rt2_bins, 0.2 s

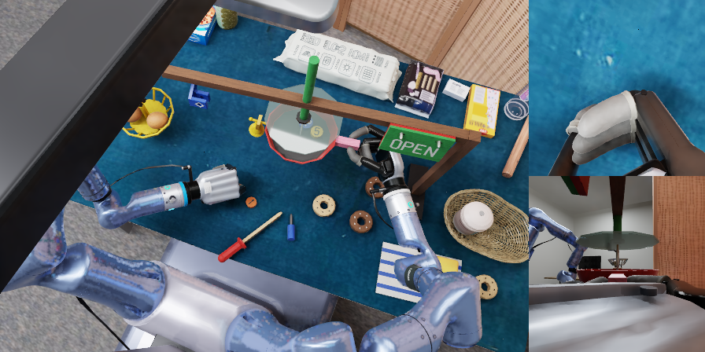R 465 -166 209, -12 92 37, 99 13 0, 18, tips -22 87 131, -28 123 131, -29 83 76, -47 87 73, -63 88 64. L 323 101 12, 18 4 -98, 44 -90 4, 39, tips 33 80 135, 38 137 133, 36 85 76, 53 87 71, 70 91 66. Camera 21 -129 1083, 32 13 -94, 36 -93 0

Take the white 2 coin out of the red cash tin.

0 128 128 142 139 130 128 255 128 128 128 128 128 128 128 128 128 128 128 128 128 128 128 128 128 128 128 128 128 132 128 128 128 128 128 128 128 128 128 128 128 128 128 128 128
